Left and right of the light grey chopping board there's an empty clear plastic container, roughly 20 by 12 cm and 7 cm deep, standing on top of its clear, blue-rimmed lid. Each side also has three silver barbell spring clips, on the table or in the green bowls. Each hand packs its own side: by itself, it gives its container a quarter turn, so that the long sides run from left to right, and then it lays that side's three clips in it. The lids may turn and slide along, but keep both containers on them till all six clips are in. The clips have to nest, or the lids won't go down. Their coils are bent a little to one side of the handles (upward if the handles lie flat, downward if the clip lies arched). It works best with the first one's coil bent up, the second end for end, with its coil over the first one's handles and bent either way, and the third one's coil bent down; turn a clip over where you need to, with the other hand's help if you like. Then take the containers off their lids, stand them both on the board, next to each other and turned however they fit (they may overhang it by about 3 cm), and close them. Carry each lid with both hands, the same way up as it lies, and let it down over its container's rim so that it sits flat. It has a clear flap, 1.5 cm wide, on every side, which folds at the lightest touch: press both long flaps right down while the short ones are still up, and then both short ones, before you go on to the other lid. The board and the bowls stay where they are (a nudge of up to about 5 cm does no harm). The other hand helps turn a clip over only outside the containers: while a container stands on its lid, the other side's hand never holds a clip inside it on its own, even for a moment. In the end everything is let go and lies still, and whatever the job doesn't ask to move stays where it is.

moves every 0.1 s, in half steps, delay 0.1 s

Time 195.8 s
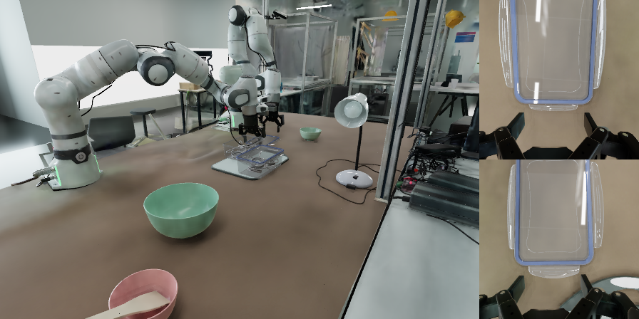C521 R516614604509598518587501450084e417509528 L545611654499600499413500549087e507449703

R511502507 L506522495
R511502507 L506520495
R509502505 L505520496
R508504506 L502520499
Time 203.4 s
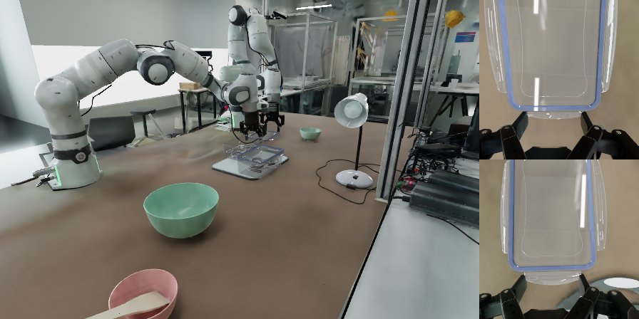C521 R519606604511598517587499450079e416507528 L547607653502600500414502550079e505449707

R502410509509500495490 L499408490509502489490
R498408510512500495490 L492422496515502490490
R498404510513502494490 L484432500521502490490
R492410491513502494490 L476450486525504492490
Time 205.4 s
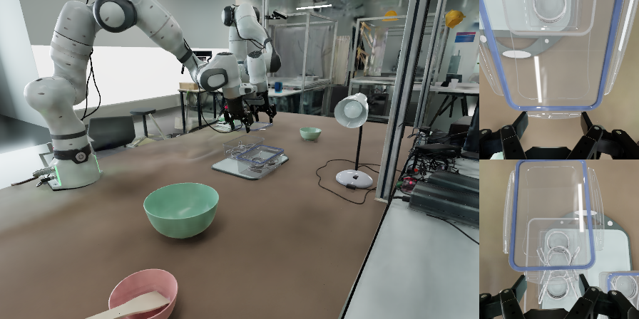C521 R500586563518596522584497446079e395466504 L531586611516597520416503555079e501450692

R439510399503506503490 L441524401506508508490
R445520416502506506490 L449518415505508506490
R450528435502506506490 L458512428502508506490
R464520460502504506490 L470514455502506506490
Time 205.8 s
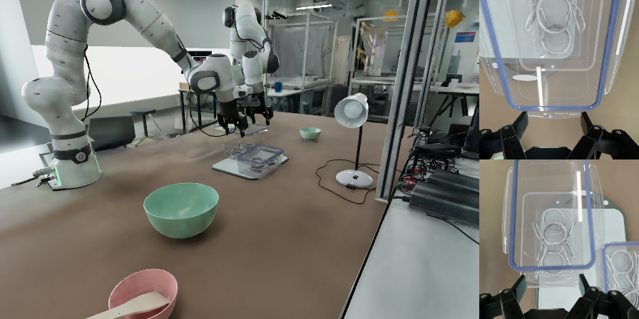C521 R494589551517596521583497444079e391463500 L526586598517597519417503556079e502452685

R475512479504504505490 L478516474505504506490
R481502490505502503490 L483518486505504506490
R482500494505502503490 L484520490505502506490
R484500493505502503490 L484520490505502506490
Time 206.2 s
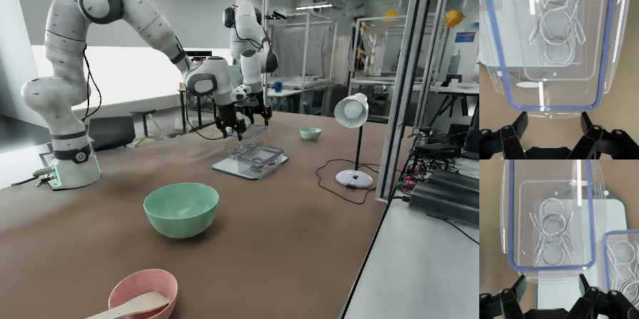C521 R493590550517596521582498443079e391462499 L525585596517597519418503557079e503453682

R482500491504502505490 L484520490505502506490
R484500493 L485518489504502505490
R488498492 L489514491504502505490
R493496495 L493508495
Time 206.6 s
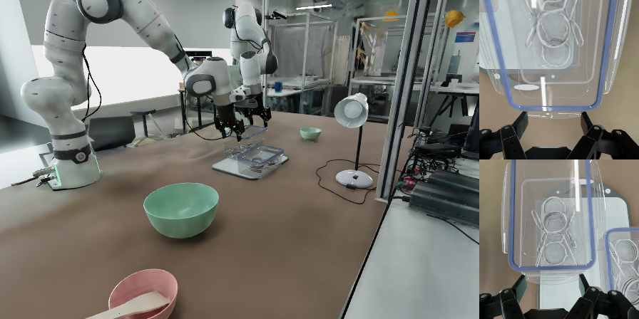C521 R491591549516596523582500443079e390462499 L524587595516597520418502557079e503454681

R497494500 L497502500
R503494503
R505496503 L501498504
R505496503 L501498504
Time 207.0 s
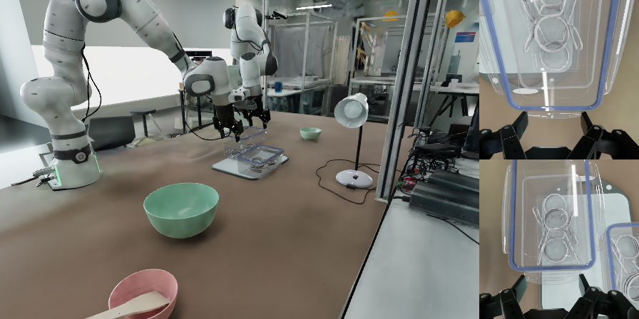C521 R490591548515596523582501442079e389461498 L523588594515597520419500558079e503454679

R507498505 L502498506
R507498505 L502498506
R507498505 L502498506
R507498505 L502498506
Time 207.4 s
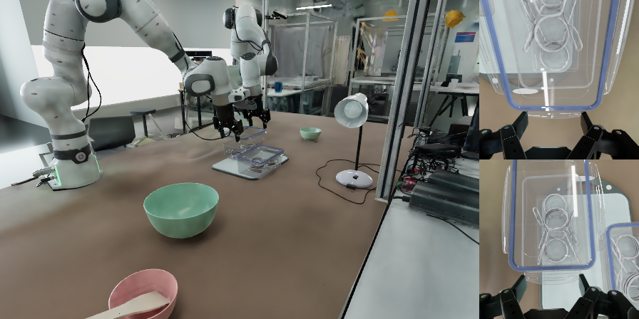C521 R490590548515596523582501442079e389461498 L523588594515597521419500558079e503454679

R505498503 L501498504
R504500505 L499498506
R503500503 L498498504
L498498504
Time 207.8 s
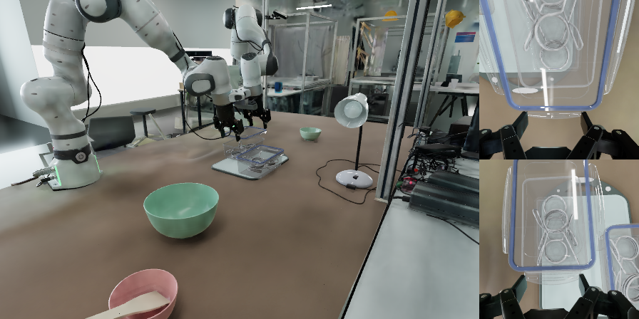C521 R490590548515596523582501442079e389461498 L523588595515597521418500558079e503454679

L498496501
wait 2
R500510497 L497504497
R499518496 L495512497
R496526493 L492522494
R497534490 L491530492
R495542488 L490538488
R494546484 L488544486
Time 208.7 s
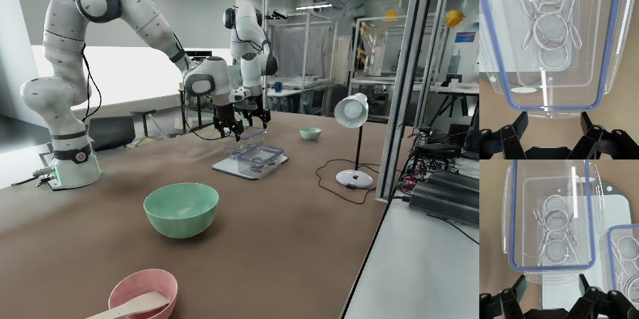C521 R490591549515596523582501443079e390462499 L523589595514597522418499558079e503455679

R495548481 L489550483
R495546481 L487550482
R497536481 L490542485
R499526483 L493534485
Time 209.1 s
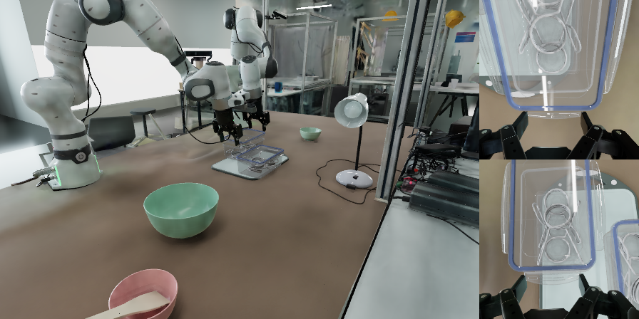C521 R489596548514596523582502443079e392463498 L522592595513597521418498558079e504455677

R502518483 L496526485
R504514483 L497522487
R504514483 L497522487
R504514483 L497522487
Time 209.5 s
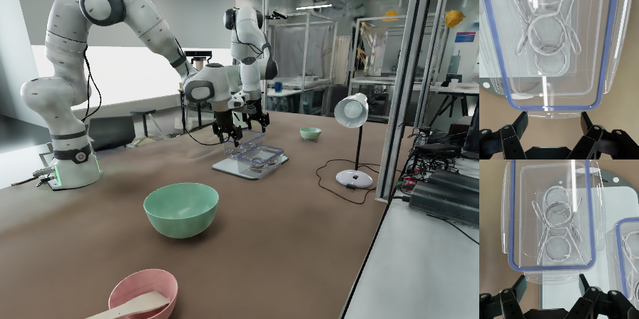C521 R489597548514596523582502443079e393463498 L521593594513597521418498557079e504456676

R504512486 L498520488
R504508492 L499516493
R505504493 L501510494
R505500496 L502502496
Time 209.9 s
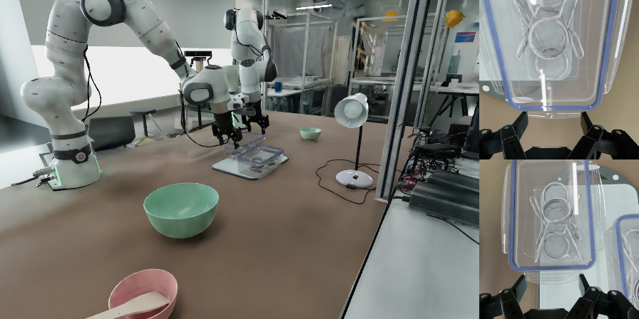C521 R488599547515596522582500443079e393464498 L521596593514597521418500557079e505457674

R505498496 L500498497
R503496497 L499496498
R503496500 L498494501
R503496500 L498496501
R503496500 L498496501
R503496500 L498496501
R503496500 L498496501
R503496500 L498496501
R503496500 L498496501
R503496500 L498496501
R501496502 L498496501
R501500502 L497500503
R501502502 L497506503
R501506502 L497510503
R501508502 L495514504
R501508502 L495514504
R501508502 L495514504
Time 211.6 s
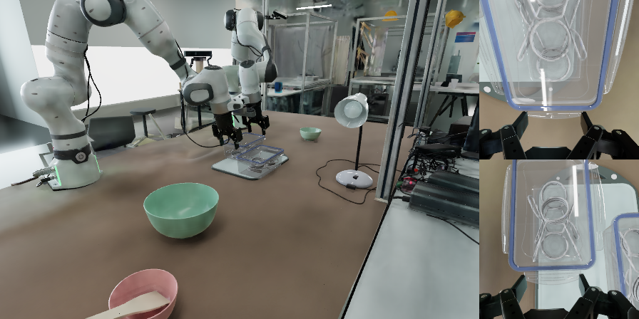C521 R489599546515596522582500443079e393464498 L521596593515597521418500558079e505457673

R501508502 L495514504
R501508502 L495514504
R501510502 L495514504
R501508502 L494512502
R501506502 L497508503
R503504500 L497504503
L497502503
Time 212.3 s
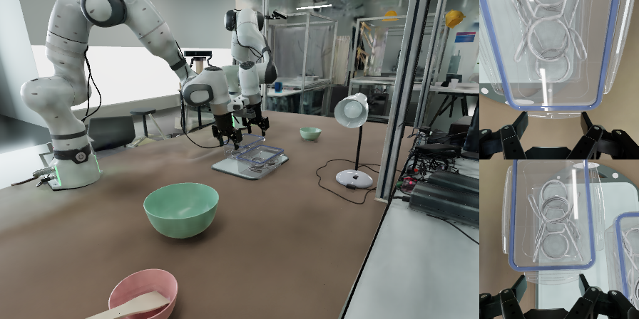C521 R489599546515596523582500443079e394464498 L521598593515597521418500558079e505458672

hold
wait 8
R503500500500500500514 L497502503498500501514
R503500500500500500509 L497502503498500501509
R503500500500500500509 L497502503498500501509
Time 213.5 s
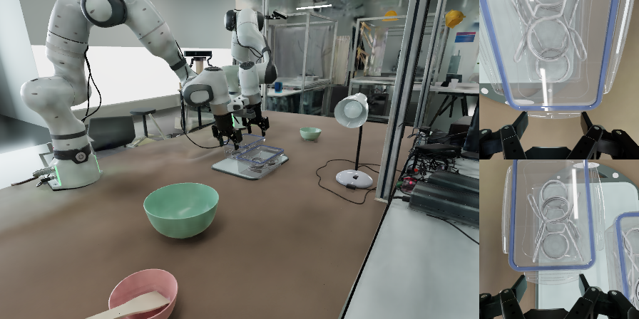C521 R489599546515596523582500443083e394464498 L521598593515597521419500558081e505458672

R500502500500500500505 L497500500498500501506
R489506512 L508494491
R483508520 L513492487494496499500
R482506523 L514492488494496499500
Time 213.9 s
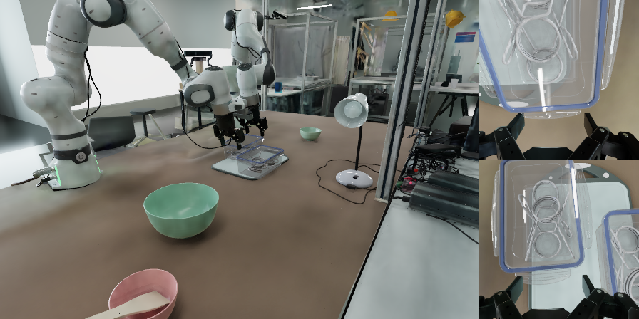C521 R491599544517596522581500442088e394465497 L519599594515596522420499560087e505458672

R486502517 L514492491
R488500510 L510492494
R491500505 L507492496
R493500498 L504492499
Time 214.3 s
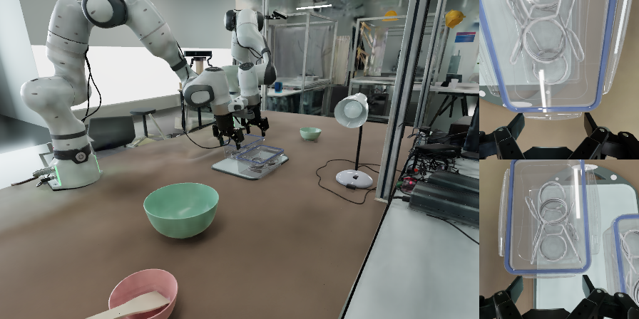C521 R490600547516596523582500443088e394465498 L521599593515597520419500559087e505458673

R493500495 L504486505
R495500494 L506482510
R496498495 L507466515
R498498494 L508450522
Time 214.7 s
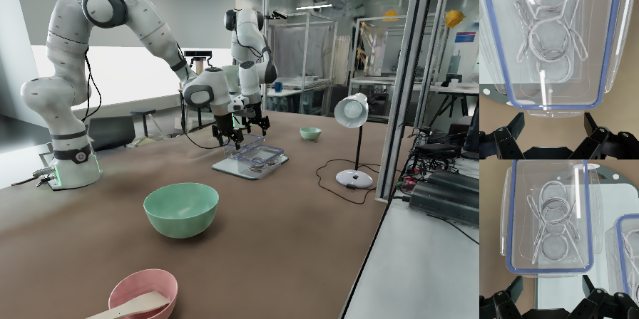C521 R489600547515596523582500443088e394465498 L522596592515597519419501558087e505457674

R495490488 L513438513504500505488
R490484482 L518430503502500509488
R489458481 L532442473500498516460
R486434483 L546454443498498523468
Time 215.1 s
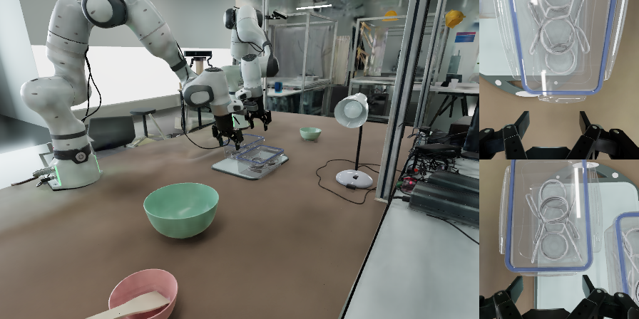C521 R489600545516596522582500443088e393464498 L525587592514597517418501558074e505455678

R470420507494500499478 L546472415497498528460
R453416531489500499478 L541488396499498533462
R433428564482502500460 L512510383500498534470
R421444587473502499466 L487526375501498536479
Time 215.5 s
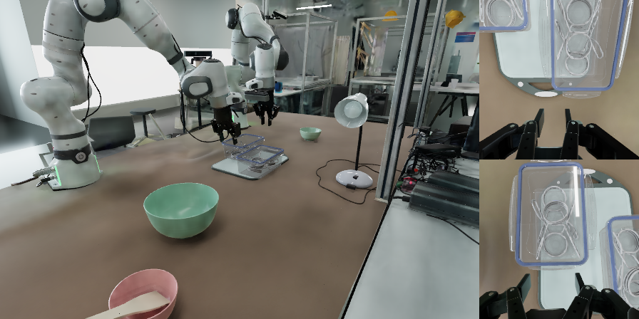C521 R486590548515597519582498443065e387460500 L533580581502599512417495556020e508457676

R438460601469502497460 L460536374501500533493
R461470606469502497470 L444538377501502533500
R499482602472504497480 L445544400502502527500
R535488601473504499490 L453550422504502523500
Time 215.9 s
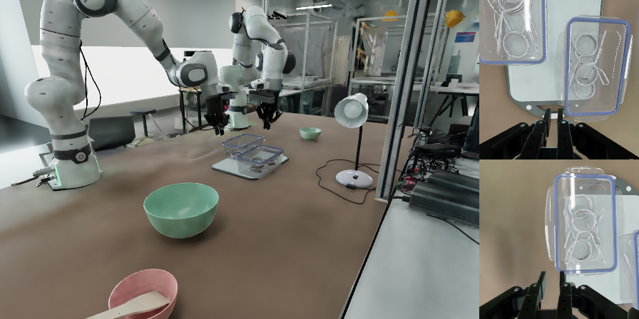C521 R475585565516599503582489443017e382458508 L529582565491599510418486555013e512463666

R563498601475504498500 L466552450504502517500
R580512605477502498500 L473552468504502515500
R577532592483502498500 L478540480505502512500
R567548574487502500500 L480528483503502510500
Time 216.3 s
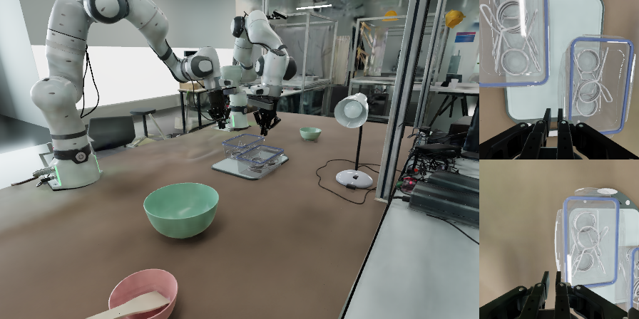C521 R481583578517598491581481444014e388463515 L527588561487599511418483555013e514468660

R552552550493502501500 L482518484502502509500
R540548529 L481516487502502509500
R530530517 L481516487502502509500
R522514510 L481516490502502509500
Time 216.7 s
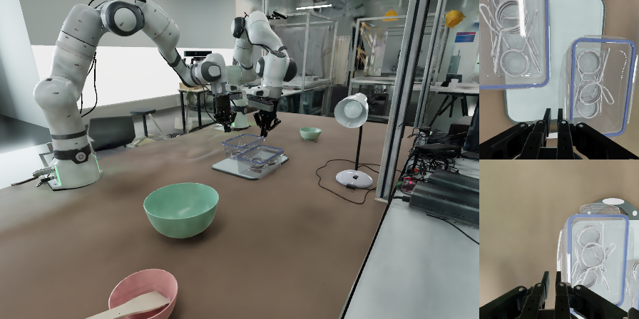C521 R485591583516598489581481444014e395470520 L526588560486598511419483555013e515469659

R518502509 L484516490502502509500
R513498510 L489514493502502506500
R513498510 L496508495
R509502508
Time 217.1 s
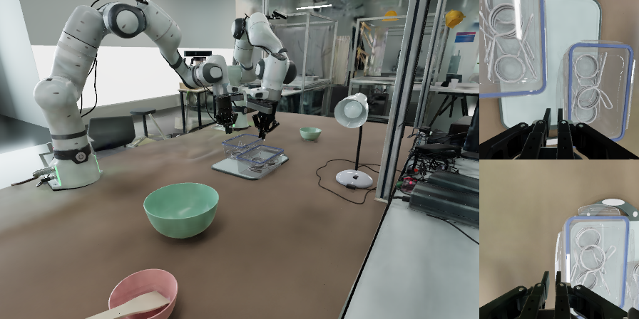C521 R487591583516598489580480444014e396471520 L524590559483598512420480556013e515470657

R508504506 L501496502
R504506505 L503494503
R503506500 L501494504
L501496504
